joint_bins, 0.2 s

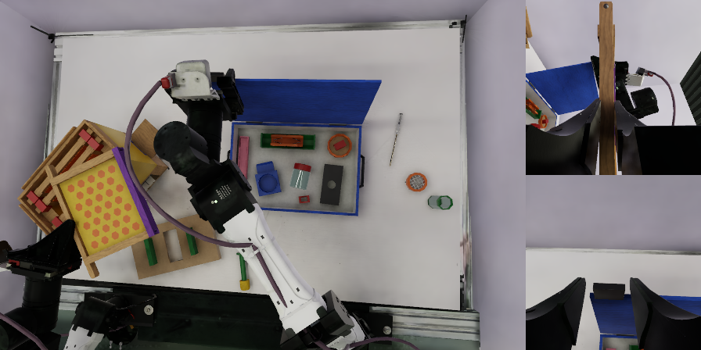R joints 38 120 119 -13 35 7, 535 -20 310, 98 2 -19, 3 -100 1, 48. L joints -15 26 32 -1 -7 -89, 256 226 339, 99 -12 7, -7 -1 100, 14. Camera 327 -194 896, 5 13 -99, 4 -99 -13

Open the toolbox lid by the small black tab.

127 127 125 130 127 127 120 128 128 128 128 128 128 0
